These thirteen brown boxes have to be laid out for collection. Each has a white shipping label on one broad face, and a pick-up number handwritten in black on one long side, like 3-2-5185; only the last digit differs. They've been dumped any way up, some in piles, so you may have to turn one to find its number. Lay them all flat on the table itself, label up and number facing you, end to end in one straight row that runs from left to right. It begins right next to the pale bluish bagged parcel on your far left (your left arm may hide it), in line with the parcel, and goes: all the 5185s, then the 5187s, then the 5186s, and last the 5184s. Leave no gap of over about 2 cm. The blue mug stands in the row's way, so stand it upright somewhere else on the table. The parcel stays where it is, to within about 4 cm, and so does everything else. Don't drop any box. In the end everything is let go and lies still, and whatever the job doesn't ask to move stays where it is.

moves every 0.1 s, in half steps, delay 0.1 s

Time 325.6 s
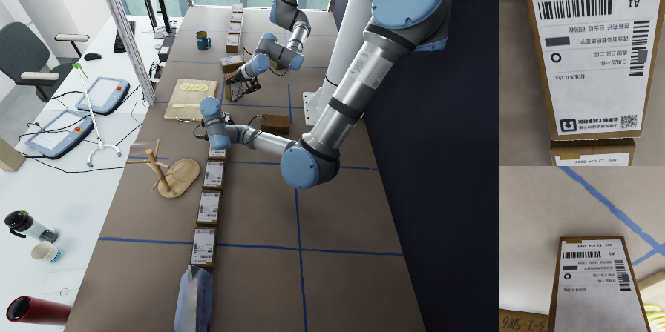C556 R480725545457571557420500440088 L465734465502588548400500505087

R498498504500500500460
R499496506
R498484504500500500460
R498472504500500500460
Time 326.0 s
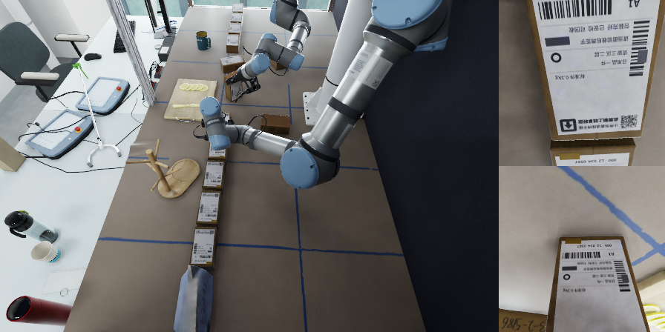C556 R480724545457571557420500440085 L465734465502588548400500505087

R498464504500500500460
R496456504
R498460504
R496470502
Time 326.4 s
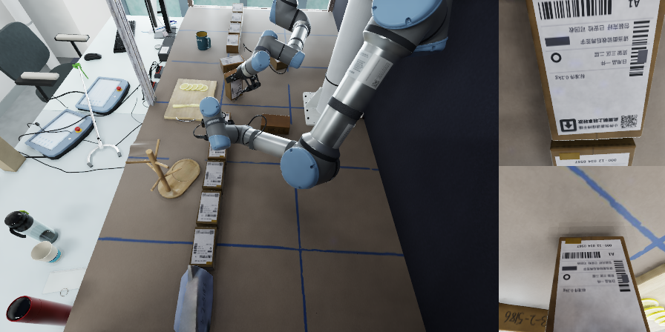C556 R480720546457571557420500440085 L465734465502588548400500505087

R498480502
R496488502
R498492502
R496496502
